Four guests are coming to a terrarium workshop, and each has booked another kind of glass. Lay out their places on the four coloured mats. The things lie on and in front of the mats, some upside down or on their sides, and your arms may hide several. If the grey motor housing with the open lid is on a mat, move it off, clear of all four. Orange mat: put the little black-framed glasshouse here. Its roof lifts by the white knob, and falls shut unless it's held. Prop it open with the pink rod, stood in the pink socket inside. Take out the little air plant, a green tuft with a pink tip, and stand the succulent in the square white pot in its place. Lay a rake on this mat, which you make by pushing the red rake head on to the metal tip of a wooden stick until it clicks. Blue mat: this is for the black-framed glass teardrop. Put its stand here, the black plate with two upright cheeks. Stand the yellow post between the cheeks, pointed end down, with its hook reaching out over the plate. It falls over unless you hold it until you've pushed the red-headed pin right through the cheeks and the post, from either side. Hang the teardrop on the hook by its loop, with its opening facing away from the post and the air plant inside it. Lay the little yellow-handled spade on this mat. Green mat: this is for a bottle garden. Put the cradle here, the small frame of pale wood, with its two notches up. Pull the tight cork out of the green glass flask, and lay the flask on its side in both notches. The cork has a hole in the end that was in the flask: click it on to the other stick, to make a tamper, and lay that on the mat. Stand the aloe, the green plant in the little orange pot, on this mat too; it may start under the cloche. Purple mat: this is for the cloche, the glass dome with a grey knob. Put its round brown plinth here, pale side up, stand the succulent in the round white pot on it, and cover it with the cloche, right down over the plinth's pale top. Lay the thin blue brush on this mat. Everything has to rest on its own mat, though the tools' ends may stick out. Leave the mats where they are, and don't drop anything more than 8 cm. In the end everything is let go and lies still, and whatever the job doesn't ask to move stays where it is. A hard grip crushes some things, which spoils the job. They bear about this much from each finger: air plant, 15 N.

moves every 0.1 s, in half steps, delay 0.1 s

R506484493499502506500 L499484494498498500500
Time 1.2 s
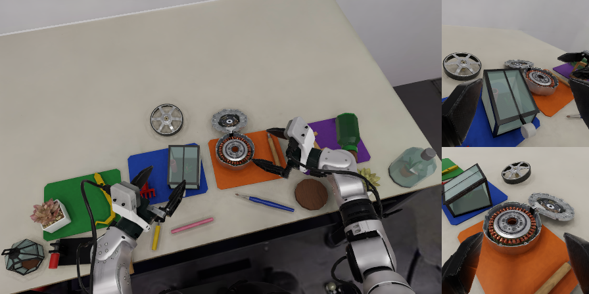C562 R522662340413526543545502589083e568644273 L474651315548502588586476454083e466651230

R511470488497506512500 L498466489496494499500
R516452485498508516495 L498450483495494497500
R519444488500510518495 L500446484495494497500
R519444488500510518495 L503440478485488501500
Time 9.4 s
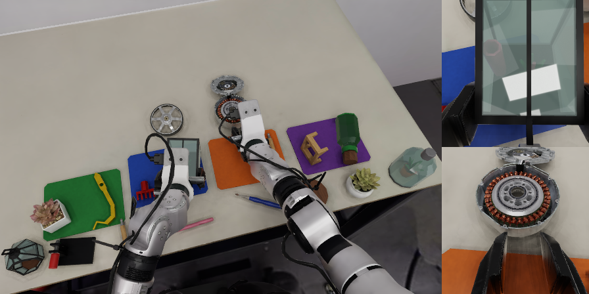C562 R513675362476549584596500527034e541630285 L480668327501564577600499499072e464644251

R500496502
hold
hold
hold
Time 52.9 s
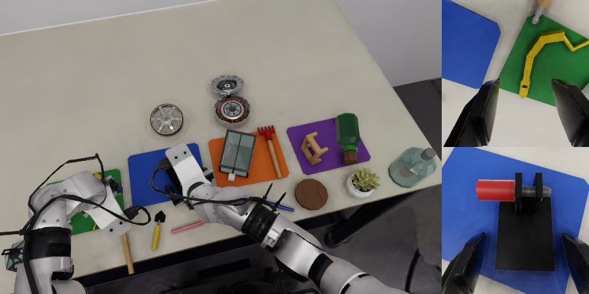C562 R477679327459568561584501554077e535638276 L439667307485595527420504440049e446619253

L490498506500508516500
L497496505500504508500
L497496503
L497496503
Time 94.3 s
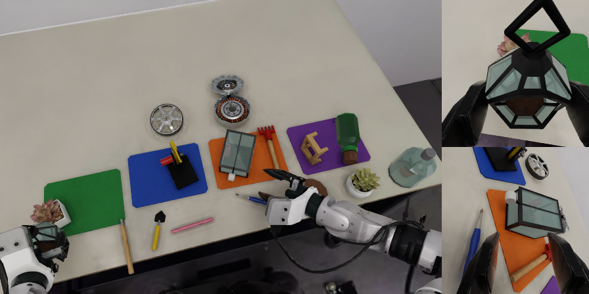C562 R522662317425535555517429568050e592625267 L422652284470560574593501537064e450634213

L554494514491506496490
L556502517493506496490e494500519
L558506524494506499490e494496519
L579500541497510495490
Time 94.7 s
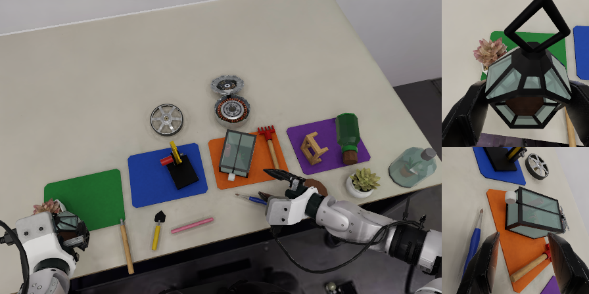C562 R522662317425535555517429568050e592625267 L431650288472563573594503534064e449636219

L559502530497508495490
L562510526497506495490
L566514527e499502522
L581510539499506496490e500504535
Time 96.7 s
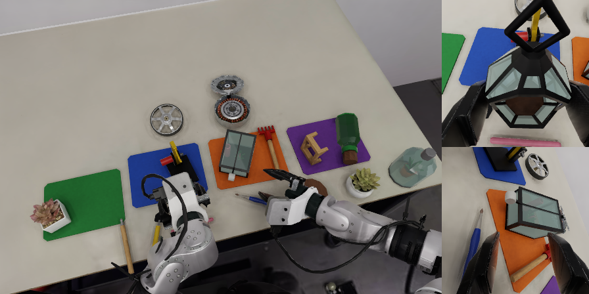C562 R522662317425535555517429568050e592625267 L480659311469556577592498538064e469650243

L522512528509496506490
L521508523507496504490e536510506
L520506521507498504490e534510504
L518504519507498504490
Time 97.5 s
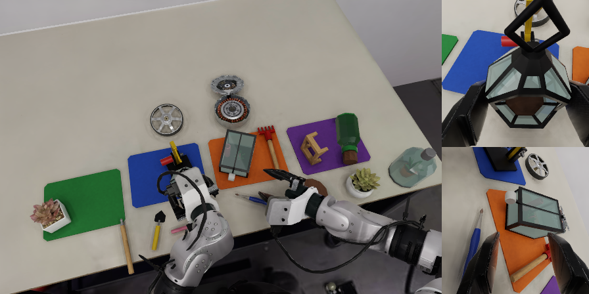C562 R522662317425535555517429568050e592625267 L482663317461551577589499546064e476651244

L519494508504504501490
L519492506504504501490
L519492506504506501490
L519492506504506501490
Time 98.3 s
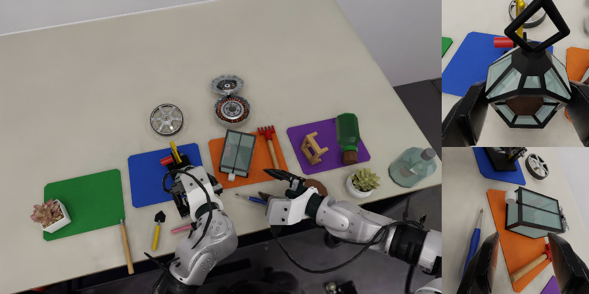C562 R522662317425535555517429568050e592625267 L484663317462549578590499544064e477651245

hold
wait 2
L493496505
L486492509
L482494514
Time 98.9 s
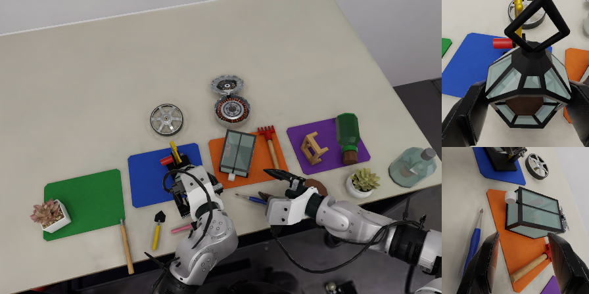C562 R522662317425535555517429568050e592625267 L484661318462548579590498544064e476651246

L484500515
L488506516
L490506516
L490510516
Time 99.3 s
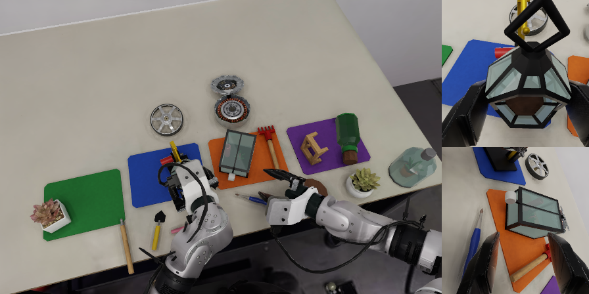C562 R522662317425535555517429568050e592625267 L482662322463549579590499543064e476650248

L490510516
L489512514
L489512514
L489510514
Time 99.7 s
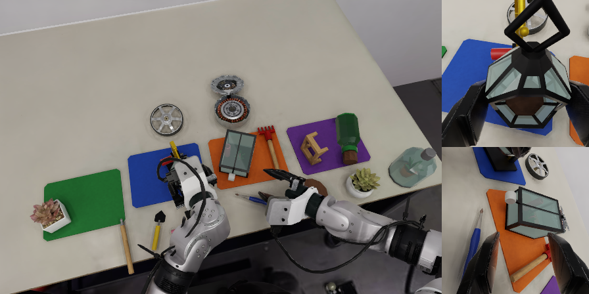C562 R522662317425535555517429568050e592625267 L481664324464550579590498543064e475650249

L489510514
L491506510
L492506506
L495506505
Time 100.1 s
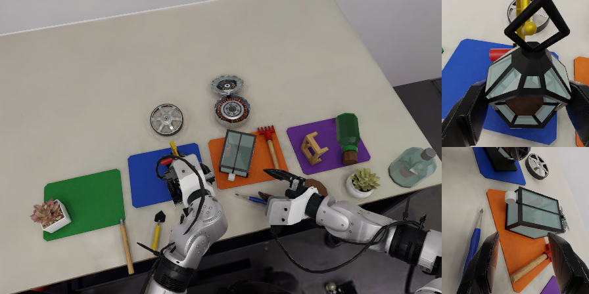C562 R522662317425535555517429568050e592625267 L480666325463550578590498543064e475649249

L495508505
L497510503
L498506502
L498504500
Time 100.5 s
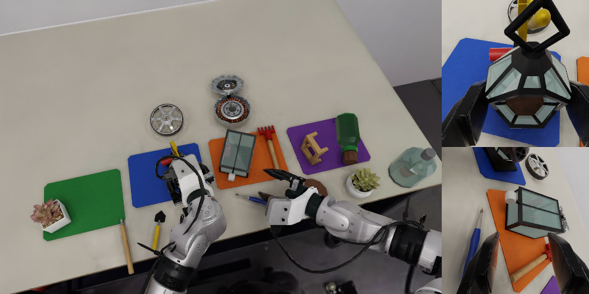C562 R522662317425535555517429568050e592625267 L479667326463549579590498544064e475649249

L498502500498500500520
L498502500498498500520
L496502499498498500517
L497502497
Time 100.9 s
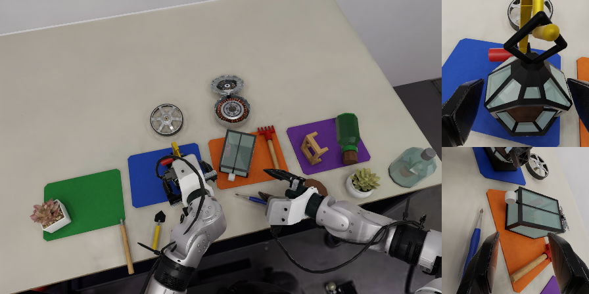C562 R522662317425535555517429568050e592625267 L479667326463550579590498544082e475649249

hold
hold
hold
hold
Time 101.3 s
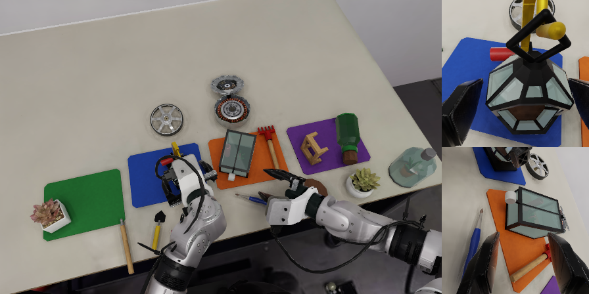C562 R522662317425535555517429568050e592625267 L479667326462550578590499544082e475649249

hold
hold
hold
hold
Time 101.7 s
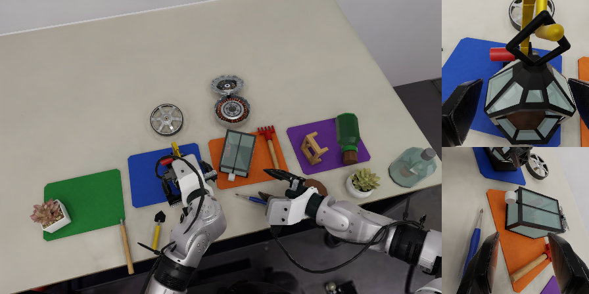C562 R522662317425535555517429568050e592625267 L479667326462550578590498544082e475649249

hold
hold
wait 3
R473512502 L504490493
R444524502 L507480485
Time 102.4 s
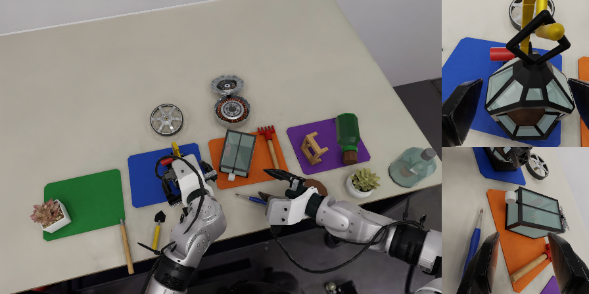C562 R521662317424535555517429568050e591627268 L479667325462550578590499544082e475649249

R440530501500498500500 L510478484
R471524502 L511474480
R494514501 L511470478
R500504500 L513460470502502500500
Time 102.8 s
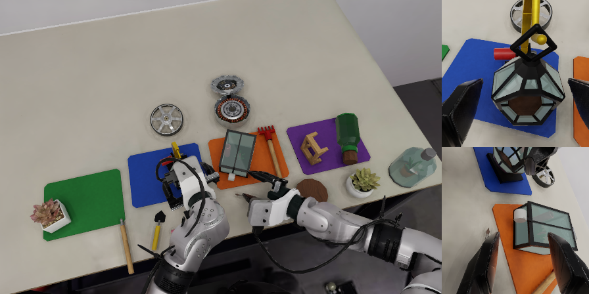C562 R514666318424535555517429568050e587631270 L481662322462550578590499544082e475650248

L514456464
L499456451506510501500
L478460442509516504500
L468462441511518505500e463508438
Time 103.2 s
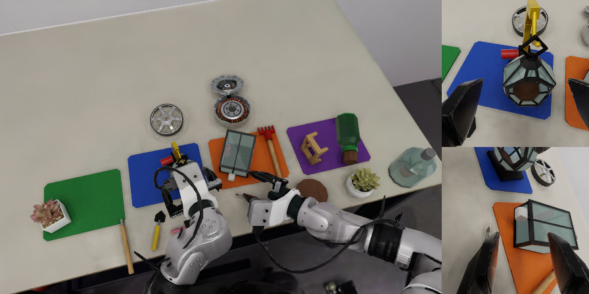C562 R514666318424535555517429568050e587631270 L479655312465547581592499540082e473651243

L486470464510514500500e485506460
L479484483504508499500
L467498492
L461506491496502499500
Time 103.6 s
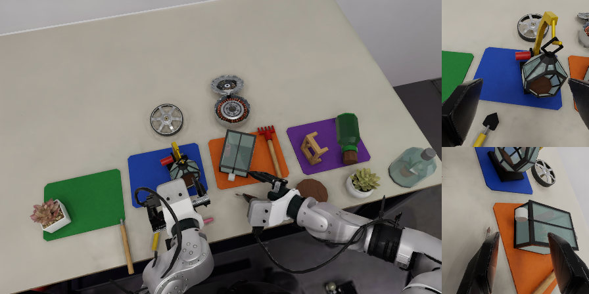C562 R514666318424535555517429568050e587631270 L475652309468544584593498536082e469651237

L469506493
L475506494
L479506495498502500500
L480504497
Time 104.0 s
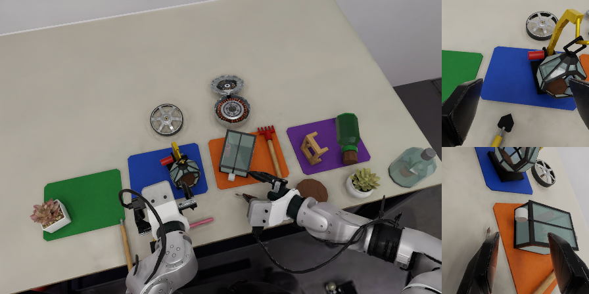C562 R514666318424535555517429568050e587631270 L470653308470546584594498535082e465650234

L482502498
L482504496498502500500
L482506496
L486504497
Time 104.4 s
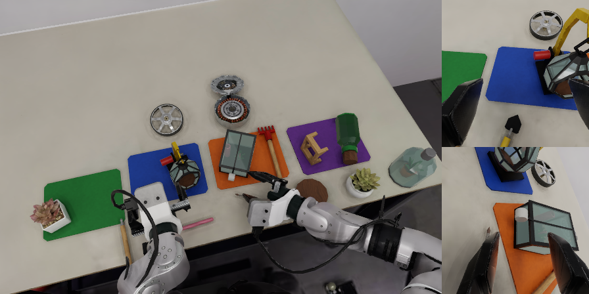C562 R514666318424535555517429568050e587631270 L467653307471546584594499534082e463649233

L492504498
L496504499
L496504499
L496504499
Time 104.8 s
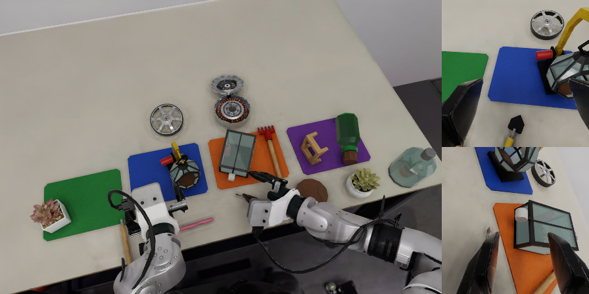C562 R514666318424535555517429568050e587631270 L467654307471546584594498533082e462649232

L496504499
L496504499
L496504499
hold
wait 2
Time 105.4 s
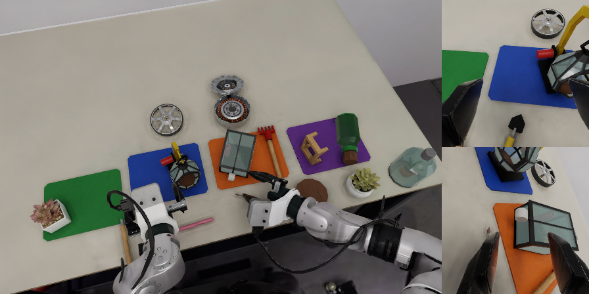C562 R514666318424535555517429568050e586632270 L467654307471546584594498534082e462649232

hold
R485508511500500500495
R473514518500502500495
R475518521500502500495
R485518519498502498495
R488516518498502498495
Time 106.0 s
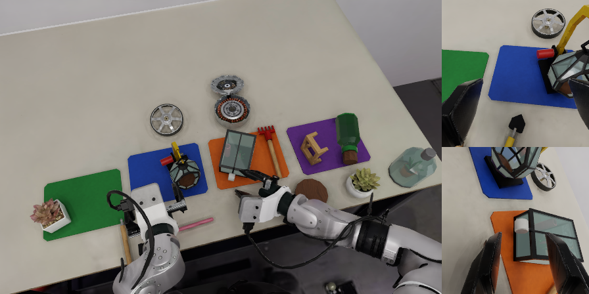C562 R509668321424534555518429568043e582635272 L467654307471546584594498534082e462649232

R485512513500500498495
R490510510500500498495
R494508509500500498495
R492506508500500500495
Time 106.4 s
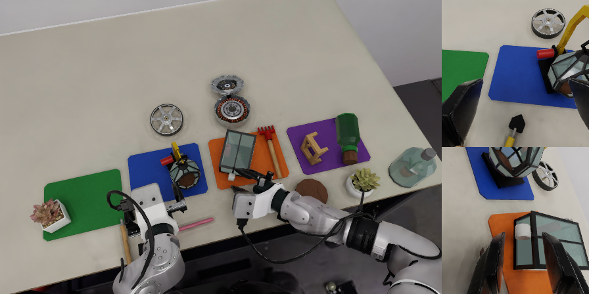C562 R507669323424534556518429568036e579636274 L467654307471546584594498534082e462649232

R488506509500500500495
R488508509
R492506506
R497504503
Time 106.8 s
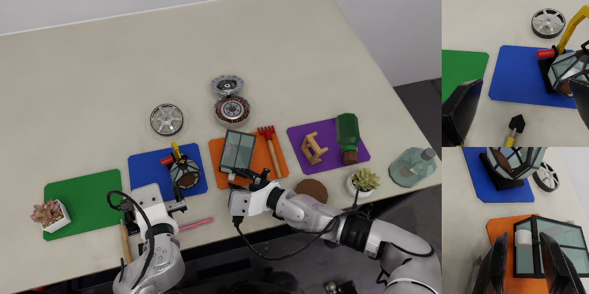C562 R505670324424534556518429568033e578637275 L467654307471546584594498534082e462649232

hold
R500500502500498500495
R500500502500498500495
R500500500500498500495
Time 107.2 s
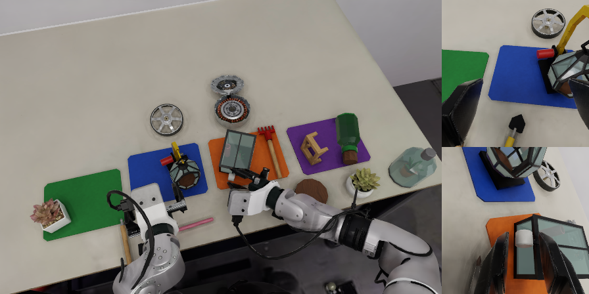C562 R505670324424534556518429568029e577637275 L467654307471546584594498534082e462649232

R500500500500500500495
R498498500500500500495
R500500500500500500495
R500500500500500500495
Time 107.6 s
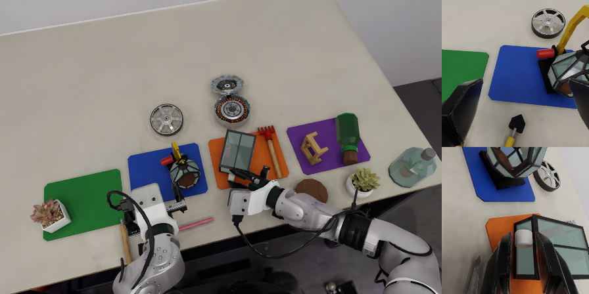C562 R505670324424534556518429568022e577637275 L467654307471546584594498534082e462649232

R498500500500500500495
R500498500500500500495
R500500500500500500495
R500500500500500500495
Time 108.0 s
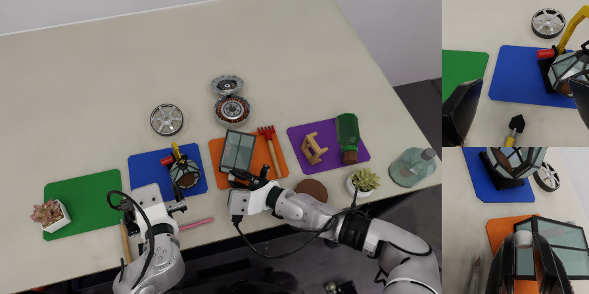C562 R505670324424534555518429568018e577637275 L467654307471546584594498534082e462649232

R500500500500500500495
R500500500500500500508
hold
hold
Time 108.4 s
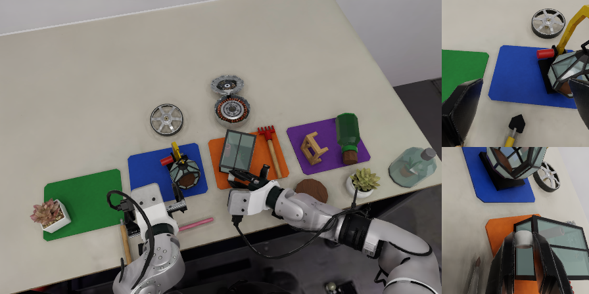C562 R505670324424534555518429568018e577637275 L467654307471546584594498534082e462649232

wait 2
R501484496504500499500
R499468494509500498500
R497456493509500498500
R498452498
